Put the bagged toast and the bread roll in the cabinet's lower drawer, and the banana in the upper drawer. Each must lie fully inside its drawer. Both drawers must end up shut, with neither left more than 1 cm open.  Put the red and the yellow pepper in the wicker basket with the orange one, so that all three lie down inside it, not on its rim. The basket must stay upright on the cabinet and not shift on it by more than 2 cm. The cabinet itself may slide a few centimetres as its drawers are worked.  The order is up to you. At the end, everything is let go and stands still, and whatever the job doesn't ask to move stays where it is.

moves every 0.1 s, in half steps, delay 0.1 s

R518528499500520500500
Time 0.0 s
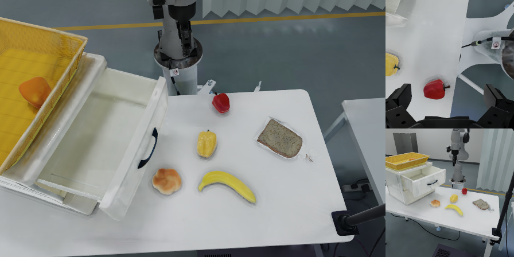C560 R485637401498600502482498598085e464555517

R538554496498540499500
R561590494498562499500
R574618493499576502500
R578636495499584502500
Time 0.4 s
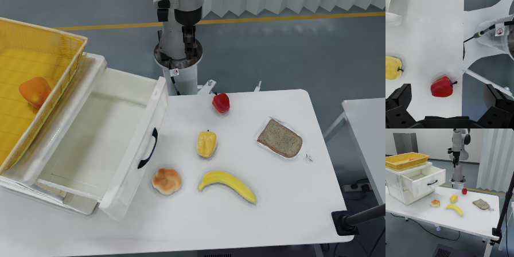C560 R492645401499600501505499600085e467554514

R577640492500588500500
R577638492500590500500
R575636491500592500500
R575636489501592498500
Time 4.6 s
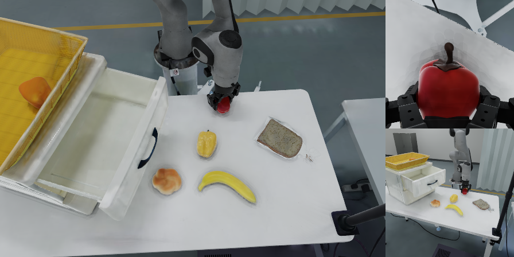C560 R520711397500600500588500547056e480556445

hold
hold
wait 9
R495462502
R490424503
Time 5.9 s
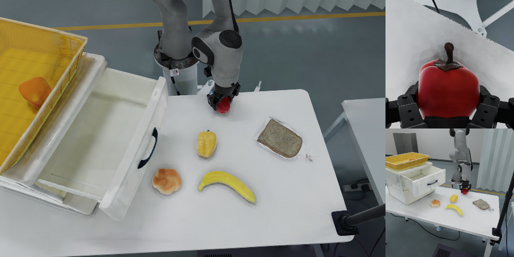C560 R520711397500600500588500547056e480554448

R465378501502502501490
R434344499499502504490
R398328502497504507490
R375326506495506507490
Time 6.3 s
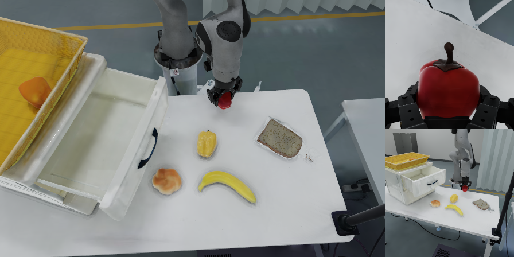C560 R515691393502600502590497543056e480550468

R364330510495506507490
R362338511496508505490
R366342511499510504490
R373348511500510500490
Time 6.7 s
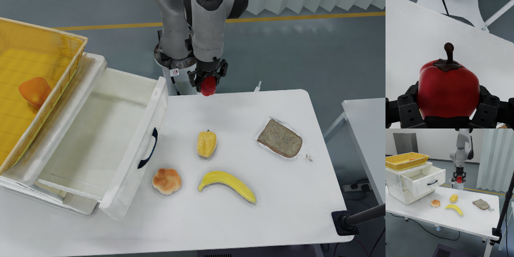C560 R498669391500600500593500538056e480548491

R380348508500508500490
R384346505500508500490
R384346503502508501490
R385348501504508501490
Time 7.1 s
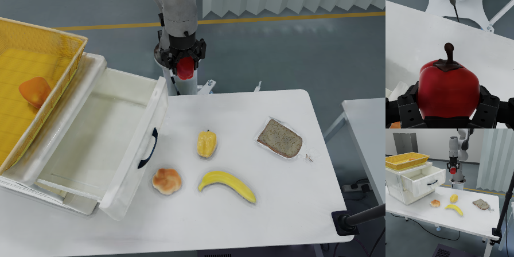C560 R481647390501600499595500531056e481551506

R388350500504508501490
R389350496504506501490
R389352496504506501490
R388354494506506500490
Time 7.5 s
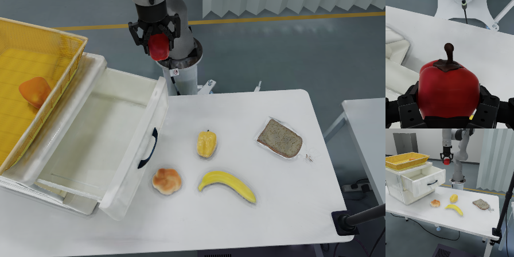C560 R463624388500600498597501525056e481552508

R378366492506508500490
R370378486507508499490
R353406480507508499490
R342426475510508497490
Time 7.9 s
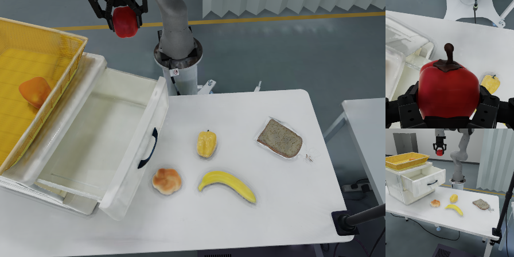C560 R440603387499600496599502516056e479550502

R332458473510508497490
R328480472510506497490
R326500471508506497490
R326510471508506497490
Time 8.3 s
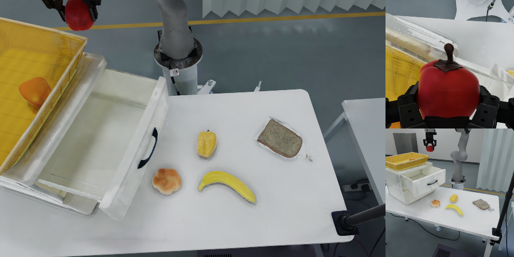C560 R413601384499600498600501509056e472547489

R325514468505504498490
R322514465504504500490
R323516463503504499490
R324518461503504499490
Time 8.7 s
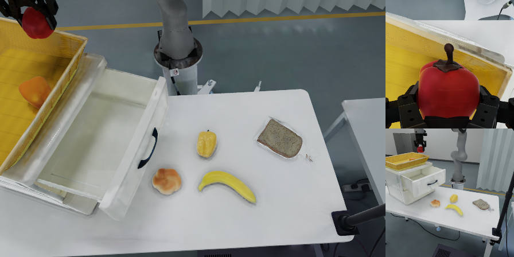C560 R389604381499600500600501503056e463547476

R349540463501502498490
R375562463500502496490
R424580469
R462586476498496495490
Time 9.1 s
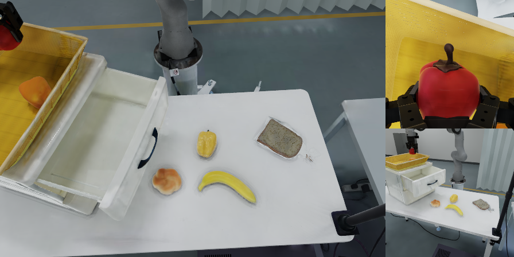C560 R367613378498600502600502499056e454550463

R492572482498494495490
R507558488495494496490
R515532495493494495490
R518514499493494495490
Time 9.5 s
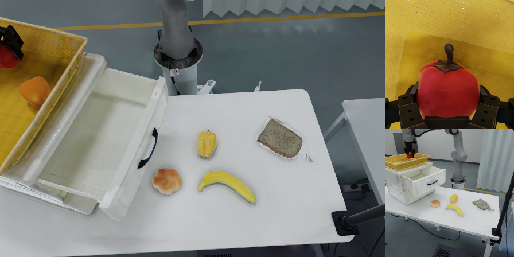C560 R364624376498600503600502498056e451552458

R520500499493494495524
R520496499493494495524
R520494499493494495524
R520494499493494495517
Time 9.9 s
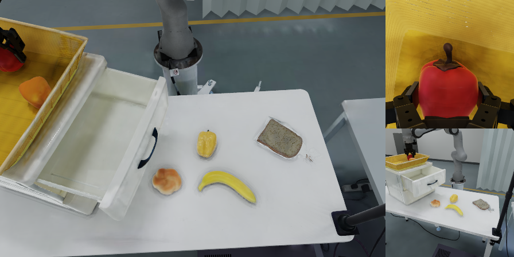C560 R364625376498600503600502499071e451552458

R519496501493494495509
R514496502495496496500
R509498504
R504500501
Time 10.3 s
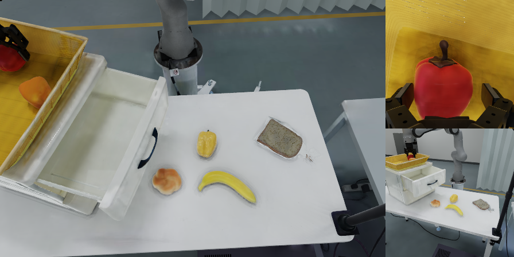C560 R366624376500600500600500501080e452552460

hold
hold
hold
hold
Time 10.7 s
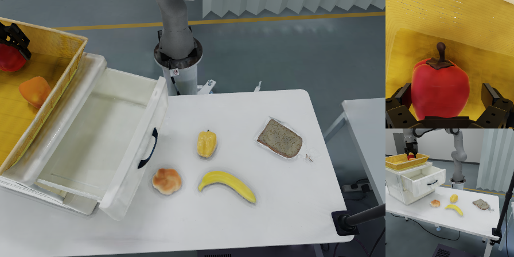C560 R367624376500600500600500501080e452551460

hold
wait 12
R498462499
R500430500
R529400499503500499505
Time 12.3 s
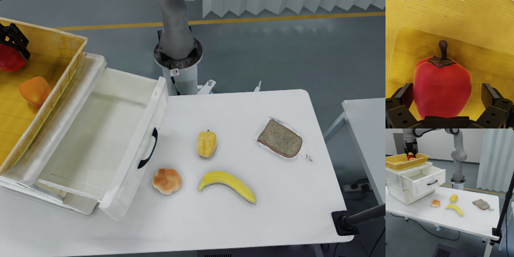C560 R366621375500600499600500501080e452551460

R558384495503500499505
R610412488
R654444482
R682476483
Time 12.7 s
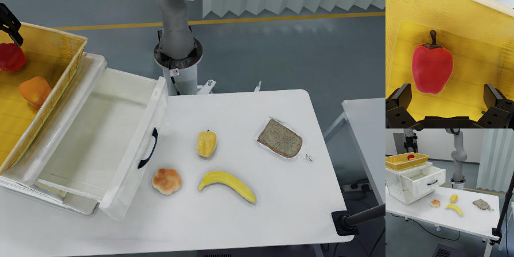C560 R376607371500600498600500503085e455550463

R692496489506504500500
R692508500506504502500
R689510507506506502500
R684508509505506504500
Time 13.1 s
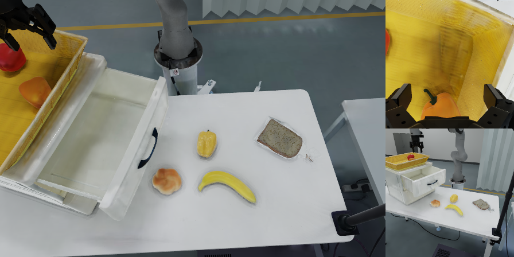C560 R404606364503600499600497502085e462548468

R680508508504504506500
R676508506502504505500
R675508504502504505500
R674510501502506505500
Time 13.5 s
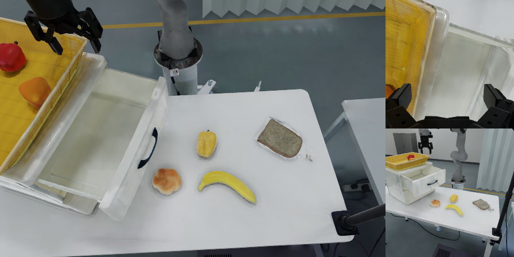C560 R432606361502600500600498502085e468547474

R674510497500506504500
R673516494499506504500
R672520492499506502500
R665544493
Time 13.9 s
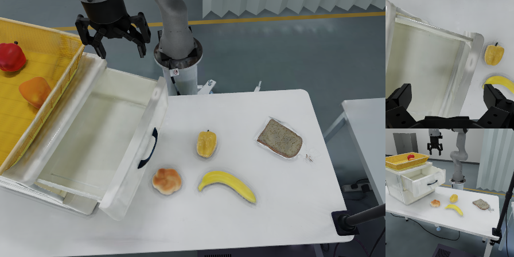C560 R462607356501600500600499502085e472547475

R656564492
R635602492
R615632492
R588658497501506503500
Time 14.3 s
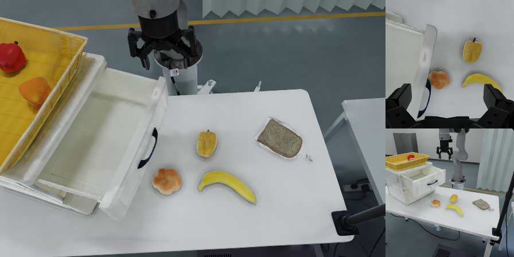C560 R482617354501600500600499501085e474547473

R566674501501506503500
R550680505501506503500
R542682508
R538680507
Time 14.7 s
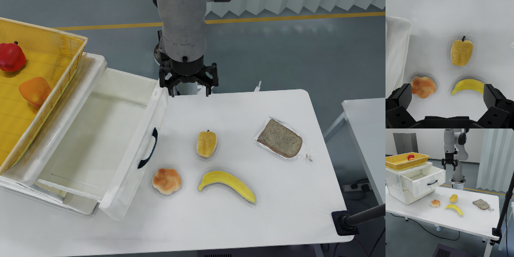C560 R492642352502600500600498500085e474548466

R538680507
R539680505500502506500
R542680504500502506500
R539668505
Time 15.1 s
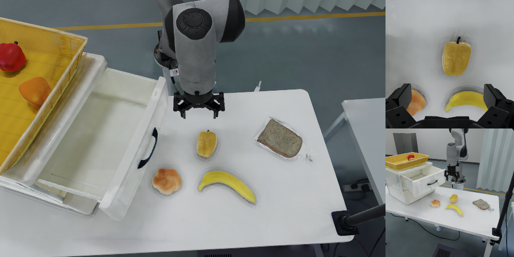C560 R498669351502600501600498498085e474552454

R537654504
R525604503
R511558504
R501520503
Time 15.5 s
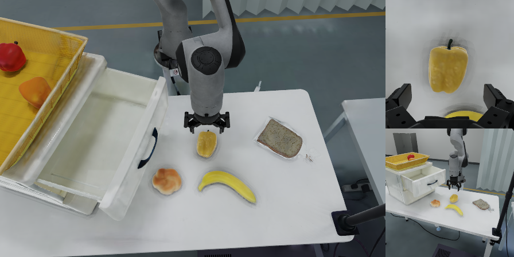C560 R503688351503600502600497498085e474556443

R496498500498500506500
R496494500498500506500
R494496504498500506500
R495498507498500506500
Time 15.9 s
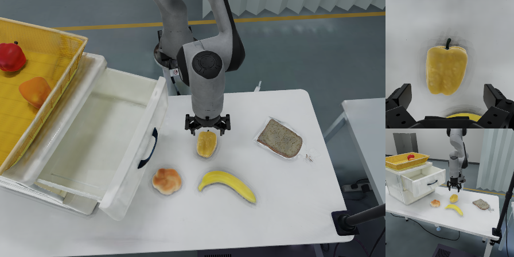C560 R503688351502600501600498498085e474557441

R497498507
R497498507
R497498507
R496500509
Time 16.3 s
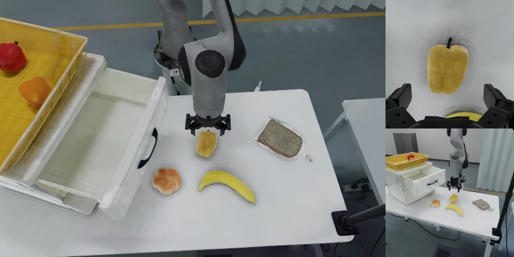C560 R503688351500600500600500498085e475557442

R497500507
R498500506
hold
hold
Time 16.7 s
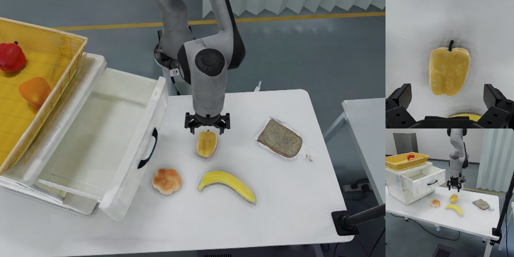C560 R503688352500600501600500498085e475556443

hold
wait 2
R501530498500508500500
R501560496500516500500
R501592496500522500500
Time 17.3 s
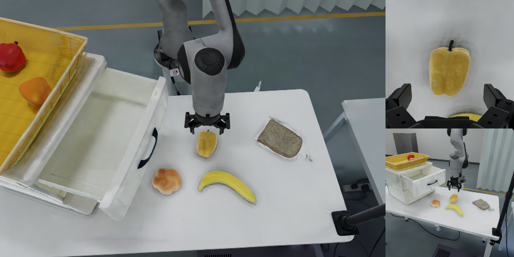C560 R503689352500600499600500495085e475557441

R502614494503524499500
R505612493503520499500e531550428
R504600491503514499500e539548436
R507580488503508499500
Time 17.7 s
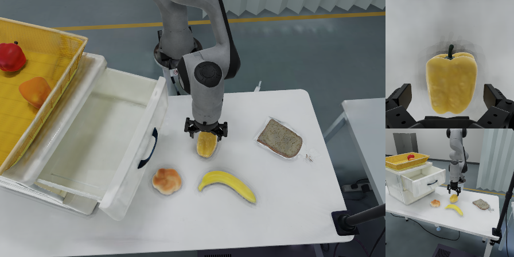C560 R501704353499600500599500485085e477561435

R512564487
R511542483
R507528481e520522476
R507518481e517516483
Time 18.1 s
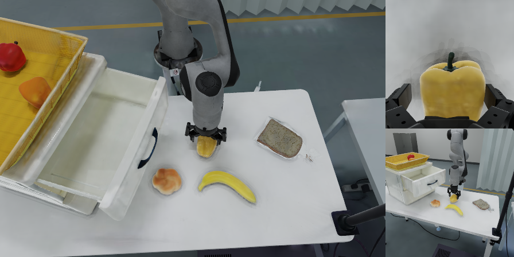C560 R502710353499600500598501483085e480565431

R509512482
R511512483501498498460
R509512484501498498460
R505512487501498498460
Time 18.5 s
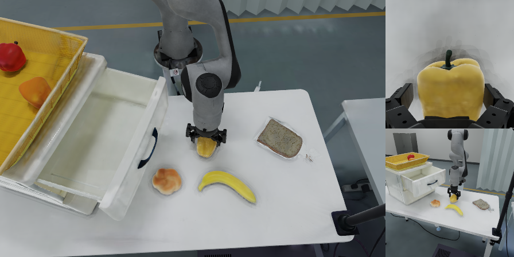C560 R503710352499600500598501482072e481565430

R502510490501498498460
R501510496503500499460
R499512502503500499460
R500510504503500499460
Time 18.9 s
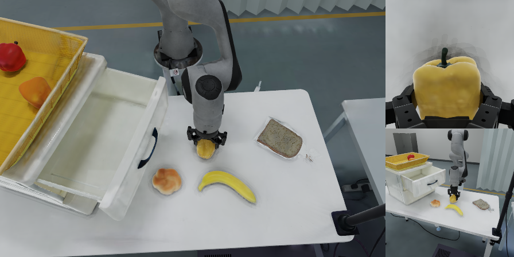C560 R503710351500600499598500482064e482566430

R500510504502500501460
R500510504
R500510504
R500510504
R500510504
R500510504
R500510504
R500510504
R500510504
R500512504
R500510504
R500510504
R500510504
R499474504502496501490
R497436503502494501490
R491386501502476501490
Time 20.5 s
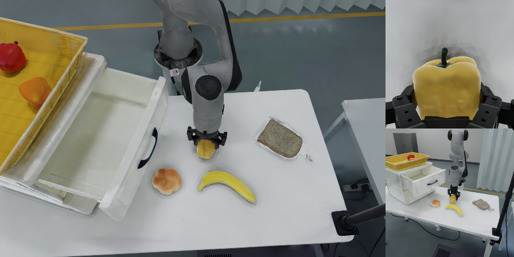C560 R503710350500600499599500484064e481564431

R487340501501462503490e482432598
R478310502501440503490e474424617
R471298503499426502490
R467300506500416504490
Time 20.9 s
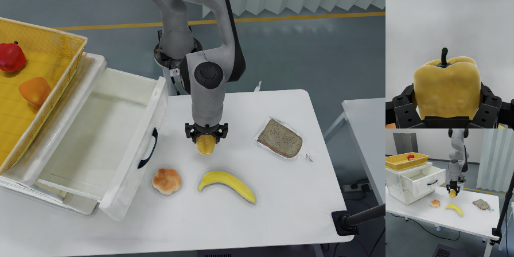C560 R501688347499600499600501510064e479558441

R464306509500412504490
R462314508500410504490
R459318505500410506490
R459320505501410507490
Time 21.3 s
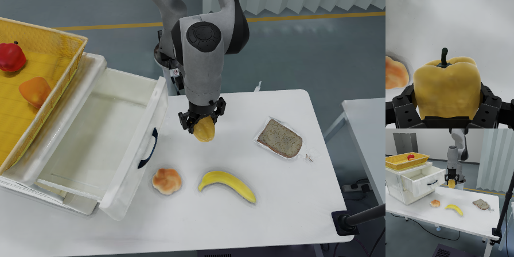C560 R497661345499600497585502553064e476552454

R460320503501410507490
R461320501503408510490
R459320501503408510490
R455326499502408512490
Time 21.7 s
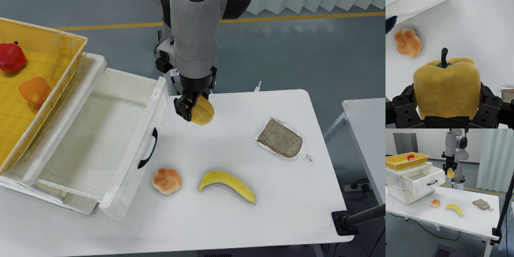C560 R494634343499600495551505586064e474549462

R449330499502410512490
R434348499502410512490
R420362500503410514490
R400388501503410514490
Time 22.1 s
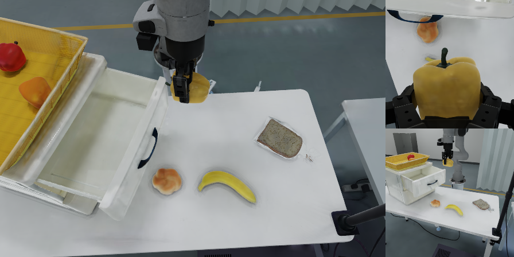C560 R488611340498600493505507600064e472548464

R386406504502410516490
R369430505504412517490
R354448508504412517490
R338470510504412517490
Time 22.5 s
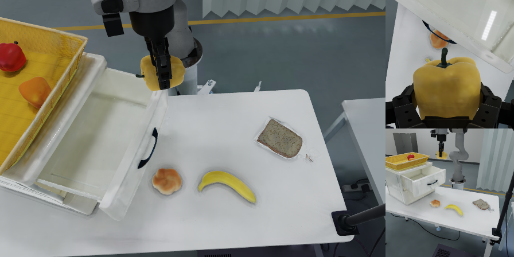C560 R471600339497600491459507591064e470548464

R327486512506410517490
R320498514506410517490
R319502511506410517490
R320504507504410517490
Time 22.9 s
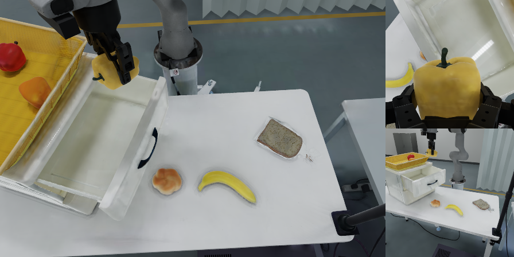C560 R446600339495599491422502562064e467549463

R321504505504410517490
R324504504504412517490
R324502503505412515490
R328502500506412513490
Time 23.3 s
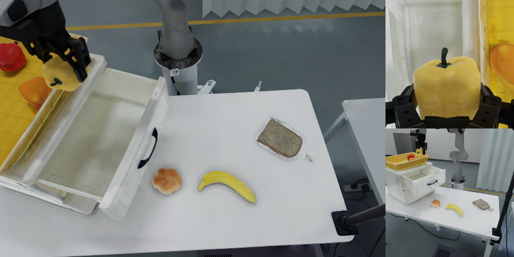C560 R419602340492599489402494520064e463550459

R327502497506410513490
R325502496506410513490
R323504495505410515490
R323506495505412515490
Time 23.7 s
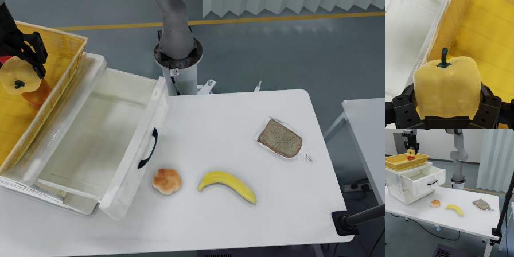C560 R394603340491599488405488473064e458553452

R324510494505414515490
R350534493506426513490
R373558494504438510490
R419576493503462508490
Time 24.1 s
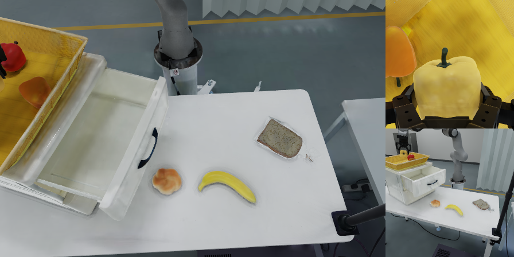C560 R368611340490599486426483434064e450559443

R455582495503478503490
R484568498502490501490
R499554504
R504528510
